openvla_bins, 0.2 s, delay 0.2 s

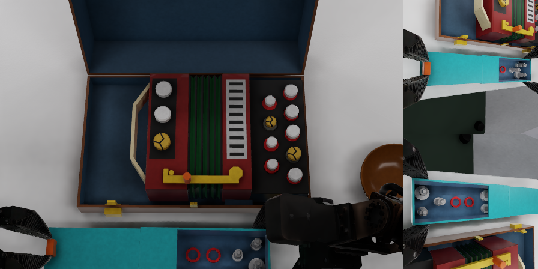R 75 165 827, -56 29 78, 1 -93 36, 64. L -212 150 799, 59 28 76, 0 94 -35, 22. Camera 861, -1 -36 -93

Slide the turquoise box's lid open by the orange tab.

128 128 128 128 128 128 150 122 128 128 128 128 128 31
